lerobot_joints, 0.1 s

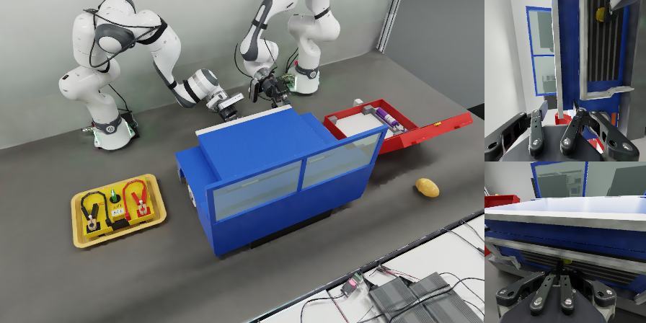R joints 29 28 38 -130 -117 120 144, 363 -5 129, 84 25 -47, 28 -96 -2, 0. L joints -49 4 -21 -152 104 104 -65, 372 177 232, 99 1 -15, -15 1 -99, 58. Camera 1335 -459 1077, -64 29 -71, 41 91 0
{"right_j1.pos": 29.1, "right_j2.pos": 28.1, "right_j3.pos": 38.1, "right_j4.pos": -130.1, "right_j5.pos": -117.0, "right_j6.pos": 119.9, "right_j7.pos": 144.1, "right_grip.pos": 0, "left_j1.pos": -48.5, "left_j2.pos": 4.0, "left_j3.pos": -21.4, "left_j4.pos": -152.3, "left_j5.pos": 104.0, "left_j6.pos": 104.5, "left_j7.pos": -64.9, "left_grip.pos": 69}

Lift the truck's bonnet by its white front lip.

{"right_j1.pos": 28.5, "right_j2.pos": 29.1, "right_j3.pos": 36.9, "right_j4.pos": -128.3, "right_j5.pos": -117.3, "right_j6.pos": 120.1, "right_j7.pos": 142.3, "right_grip.pos": 0, "left_j1.pos": -48.6, "left_j2.pos": 3.3, "left_j3.pos": -21.6, "left_j4.pos": -152.8, "left_j5.pos": 103.9, "left_j6.pos": 104.4, "left_j7.pos": -65.0, "left_grip.pos": 68}
